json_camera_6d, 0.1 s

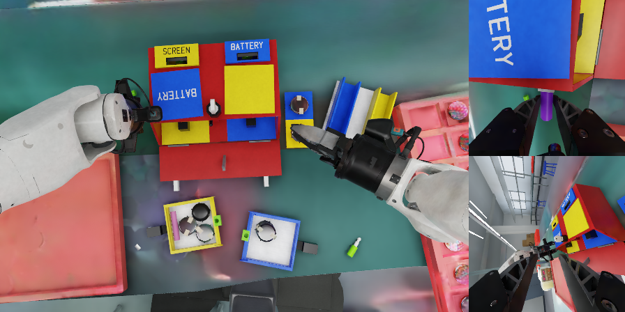R 108 -37 624, -82 -46 35, 28 22 94, 38. L -221 -94 828, 4 -11 99, 8 99 11, 20. Camera 868, -5 -9 -99
{"right": {"position": [0.108, -0.037, 0.624], "rotation": [0.502, -0.863, 0.053, 0.277, 0.219, 0.936], "gripper": 0.038}, "left": {"position": [-0.221, -0.094, 0.828], "rotation": [0.996, -0.076, -0.046, 0.080, 0.991, 0.111], "gripper": 0.020}}

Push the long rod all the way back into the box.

{"right": {"position": [0.108, -0.037, 0.624], "rotation": [0.503, -0.863, 0.052, 0.278, 0.219, 0.935], "gripper": 0.038}, "left": {"position": [-0.218, -0.094, 0.828], "rotation": [0.996, -0.067, -0.056, 0.073, 0.991, 0.112], "gripper": 0.036}}
